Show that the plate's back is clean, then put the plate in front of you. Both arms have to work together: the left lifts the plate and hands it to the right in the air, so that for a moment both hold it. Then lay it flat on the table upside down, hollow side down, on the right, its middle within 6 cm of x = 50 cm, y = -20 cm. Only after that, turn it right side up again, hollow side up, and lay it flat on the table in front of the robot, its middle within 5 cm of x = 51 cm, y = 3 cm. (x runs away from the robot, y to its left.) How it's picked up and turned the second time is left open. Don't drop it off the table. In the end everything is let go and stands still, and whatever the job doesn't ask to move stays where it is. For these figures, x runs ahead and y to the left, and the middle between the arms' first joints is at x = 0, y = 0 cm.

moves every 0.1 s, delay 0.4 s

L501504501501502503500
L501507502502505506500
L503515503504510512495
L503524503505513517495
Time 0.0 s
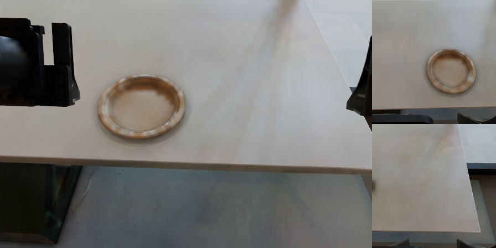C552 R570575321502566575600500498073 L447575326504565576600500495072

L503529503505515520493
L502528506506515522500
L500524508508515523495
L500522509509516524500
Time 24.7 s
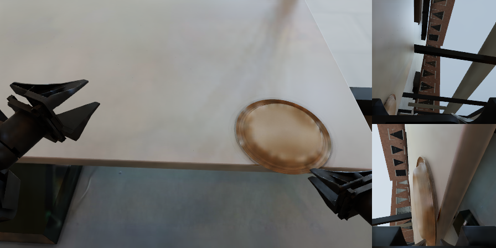C552 R568631323469530590511595472022 L456587339549499587485401507051

R501507504497502502500
R500506504498502501500
R499504503
R499503503499501501496
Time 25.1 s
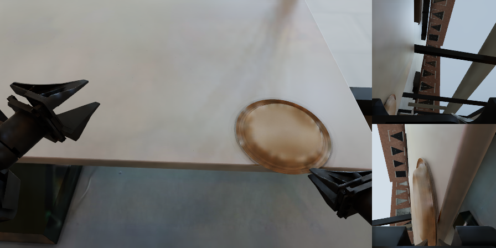C552 R568631323470530590511595472016 L456587339549499587485401507051

R500502504
R500501504500500500495
R499501504
R498501504
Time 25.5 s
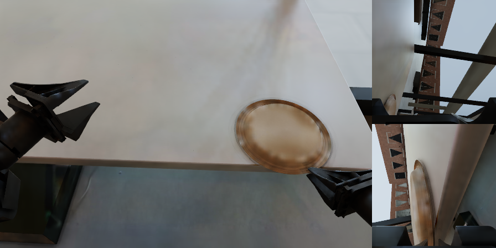C552 R568632324471532590509595470016 L456587339549499587485401507051

R498501503
R499502502
R499502502
R499502501498500501490
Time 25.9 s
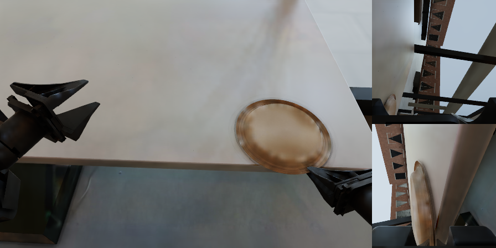C552 R568632325471531590510595470010 L456587339549499587485401507051

R499502501498500501490
R500503500
R500502500
R499502500
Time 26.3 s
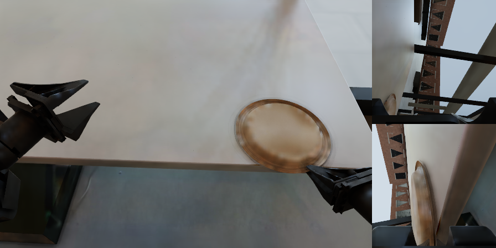C552 R568632326471531591510595471003 L456587339549499587485401507051

R499493499
R498484499
R493466502502499498497
R487454505504498497497
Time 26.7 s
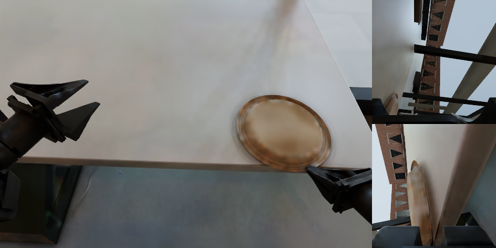C552 R568632326471531590510595470003 L456587339549499587485401507051

R474453508506496494497
R466458511507495492497
R461463514507494490497
R463462519509495488497
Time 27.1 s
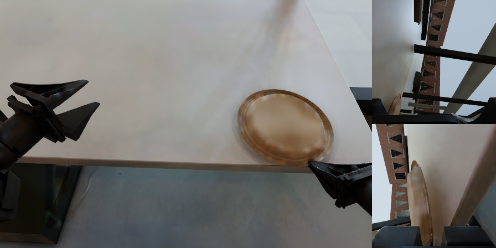C552 R566623328470528591512596474003 L456587339549499587485401507051

R465457521512496486497
R466456522513496485497
R473464518511497486497
R480472515509499488497
